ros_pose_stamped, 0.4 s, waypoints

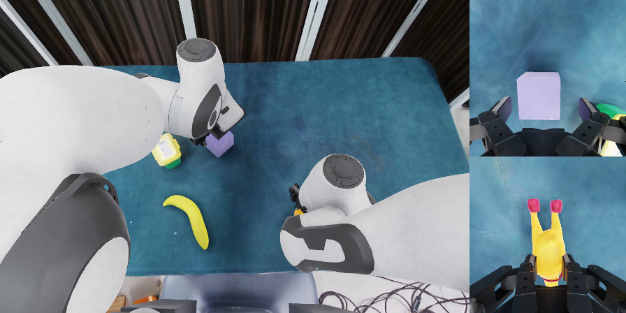R 317 -155 47, 0 0 -100, -77 -64 0, 28. L 522 91 113, 1 -3 -100, -71 70 -3, 85. Camera 135 20 860, 39 2 -92, 3 -100 -1
right_pose: {position: {x: 0.3174, y: -0.1551, z: 0.0474}, orientation: {x: -0.907, y: 0.422, z: 0.001, w: 0.000}}
right_gripper: {position: 0.0276}
left_pose: {position: {x: 0.5216, y: 0.0914, z: 0.1125}, orientation: {x: 0.387, y: -0.922, z: 0.017, w: 0.002}}
left_gripper: {position: 0.0848}

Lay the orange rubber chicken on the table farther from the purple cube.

right_pose: {position: {x: 0.3101, y: -0.1640, z: 0.0445}, orientation: {x: -0.910, y: 0.414, z: 0.001, w: 0.000}}
right_gripper: {position: 0.0000}
left_pose: {position: {x: 0.5405, y: 0.0929, z: 0.0942}, orientation: {x: 0.397, y: -0.918, z: 0.001, w: 0.002}}
left_gripper: {position: 0.0849}
